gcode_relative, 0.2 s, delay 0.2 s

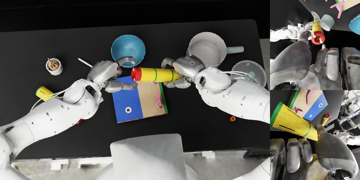R 463 -127 190, 6 49 -87, -100 3 -5, 45, tips -59 -64 200, -56 -121 200, -30 -76 98, -10 -80 92, 9 -86 81. L 464 1 243, 0 -81 -59, 100 -3 5, 69, tips -54 58 196, -54 138 197, -25 80 96, -5 82 91, 13 87 82. Camera 124 27 1283, 26 -3 -96, -11 -99 0

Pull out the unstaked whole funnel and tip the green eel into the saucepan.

T1 G91 G1 X0.0 Y0.0 Z0.0 A0.0 B0.0 C0.0 S36.8
T2 G91 G1 X0.1 Y0.6 Z0.8 A-0.1 B-0.1 C0.0 S36.8
T2 M100 (thumb) 5.0 11.7 -1.4
T2 M100 (index) 4.7 -11.4 -0.8
